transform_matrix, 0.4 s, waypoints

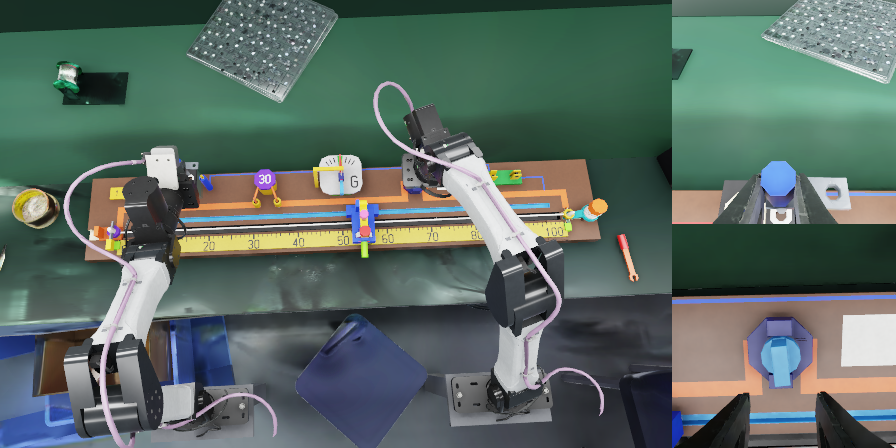R 454 -175 112, 25 -2 -97, -2 -100 1, 32. L 470 326 178, 88 -2 -47, -2 -100 0, 13. Camera 81 24 1084, 27 -1 -96, -5 -100 0
right matrix: 0.969 -0.020 0.247 0.454 -0.016 -1.000 -0.017 -0.175 0.247 0.012 -0.969 0.112; gripper: 0.032
left matrix: 0.466 -0.020 0.885 0.470 -0.010 -1.000 -0.018 0.326 0.885 0.000 -0.466 0.178; gripper: 0.013

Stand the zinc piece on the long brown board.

left matrix: 0.484 -0.021 0.875 0.469 -0.014 -1.000 -0.017 0.326 0.875 -0.004 -0.484 0.169; gripper: 0.000
